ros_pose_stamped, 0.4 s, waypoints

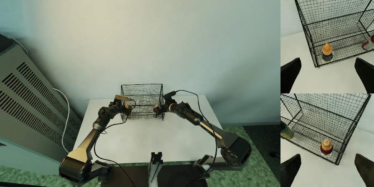R 346 -92 256, 62 29 -73, 42 -91 0, 99. L 346 182 268, 66 -21 -72, -31 -95 -1, 99. Camera -129 56 930, 67 1 -75, -3 -100 -3
right_pose: {position: {x: 0.3461, y: -0.0923, z: 0.2557}, orientation: {x: -0.908, y: -0.202, z: -0.359, w: 0.078}}
right_gripper: {position: 0.0990}
left_pose: {position: {x: 0.3457, y: 0.1816, z: 0.2677}, orientation: {x: 0.916, y: -0.148, z: 0.369, w: 0.055}}
left_gripper: {position: 0.0993}

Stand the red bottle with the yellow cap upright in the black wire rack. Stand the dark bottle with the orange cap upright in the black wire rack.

finished: true
